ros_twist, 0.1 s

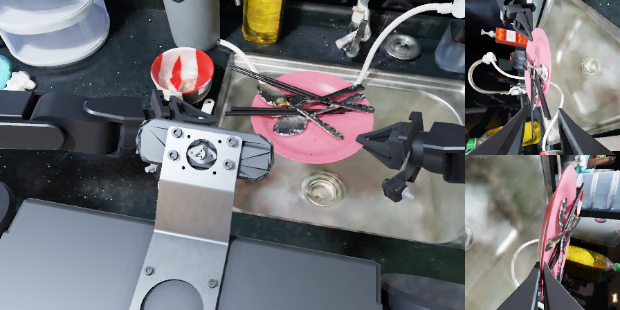R 382 -193 89, 34 82 -46, 19 42 89, 3. L 319 69 135, 41 -84 -35, -35 21 -91, 35. Camera -49 -48 660, 53 11 -84, 20 -98 0

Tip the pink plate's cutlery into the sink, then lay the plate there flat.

right_twist: {linear: {x: 0.048, y: -0.062, z: -0.028}, angular: {x: -0.07, y: 0.01, z: 0.43}}
right_gripper: {position: 0.000}
left_twist: {linear: {x: -0.015, y: 0.166, z: 0.046}, angular: {x: 0.00, y: 0.00, z: 0.00}}
left_gripper: {position: 0.036}
